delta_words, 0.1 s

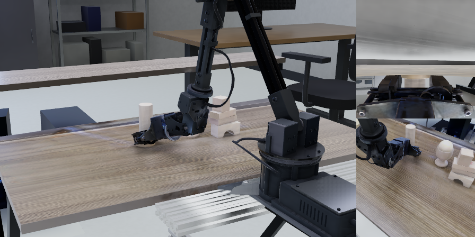R -69 326 985, -61 36 71, -76 0 -65, 41. Camera 345, 0 28 96, 100 0 0

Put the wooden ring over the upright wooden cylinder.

R close 9
